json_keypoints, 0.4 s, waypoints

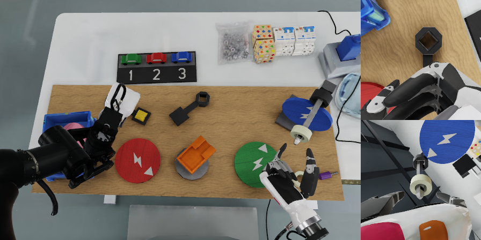R 368 -203 201, 94 -26 21, 34 64 -69, 54, tips -26 108 191, -28 179 198, -32 130 140, -50 131 138, -69 135 136. L 488 242 62, 4 13 -99, 93 -36 -1, 63, tips 26 108 192, 27 185 198, 33 132 139, 50 134 137, 68 137 135. Camera 174 23 875, 34 7 -94, 9 -100 -4
{"right": {"points": [254.8, -171.3, 175.0, 355.2, -226.5, 226.2, 380.1, -179.4, 175.0], "thumb": [-25.9, 108.2, 190.8], "index": [-27.5, 178.7, 197.8], "middle": [-32.4, 129.6, 139.7], "ring": [-50.1, 130.8, 137.6], "little": [-69.2, 135.3, 135.8]}, "left": {"points": [483.4, 226.7, 181.0, 527.3, 227.1, 61.8, 449.5, 256.7, 62.3], "thumb": [25.8, 107.8, 192.4], "index": [27.3, 185.3, 197.6], "middle": [32.9, 132.3, 138.7], "ring": [49.8, 134.0, 136.8], "little": [68.4, 136.9, 134.8]}}

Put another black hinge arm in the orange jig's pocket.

{"right": {"points": [254.8, -171.2, 174.7, 353.9, -228.9, 228.7, 381.4, -177.0, 172.2], "thumb": [-25.9, 108.4, 190.7], "index": [-27.5, 178.6, 197.8], "ring": [-50.1, 130.9, 137.5]}, "left": {"points": [485.8, 203.7, 166.4, 532.8, 203.1, 47.1, 448.7, 234.8, 47.7], "thumb": [25.8, 108.1, 192.3], "index": [27.3, 185.0, 197.6]}}
